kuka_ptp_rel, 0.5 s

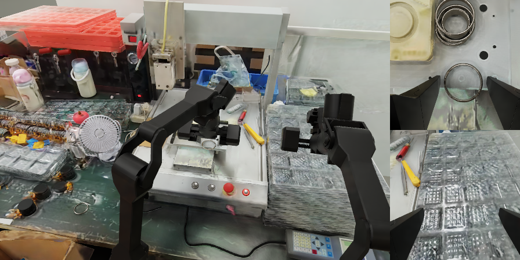R joints 0 69 73 -45 1 0, 346 -222 282, 75 -1 -66, -1 -100 0, 86. L joints -25 105 101 -65 -11 -24, 395 70 198, 40 2 -91, 1 -100 -1, 55. Camera -266 -5 778, 77 14 -62, 18 -98 0

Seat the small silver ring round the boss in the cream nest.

L: PTP_REL {A1 -0.01, A2 -0.26, A3 -0.42, A4 0.48, A5 0.03, A6 0.00}
L: GRIP(38.5)
